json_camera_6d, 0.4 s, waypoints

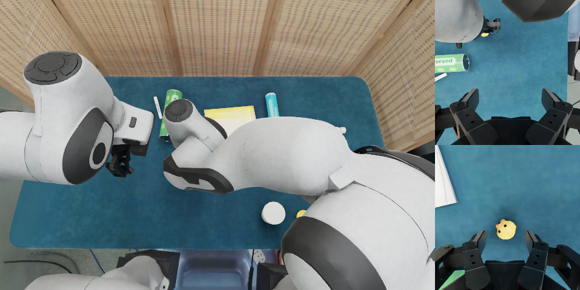R -93 41 852, -1 38 93, -12 92 -37, 56. L -216 22 604, -1 38 93, -12 92 -38, 85. Camera 871, 1 -37 -93
{"right": {"position": [-0.093, 0.041, 0.852], "rotation": [0.993, 0.113, -0.039, -0.120, 0.919, -0.375], "gripper": 0.056}, "left": {"position": [-0.216, 0.022, 0.604], "rotation": [0.993, 0.117, -0.032, -0.121, 0.918, -0.378], "gripper": 0.085}}

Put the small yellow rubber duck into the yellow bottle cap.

{"right": {"position": [-0.093, 0.049, 0.879], "rotation": [0.993, 0.114, -0.038, -0.120, 0.921, -0.371], "gripper": 0.048}, "left": {"position": [-0.216, 0.022, 0.604], "rotation": [0.993, 0.117, -0.032, -0.121, 0.918, -0.378], "gripper": 0.085}}
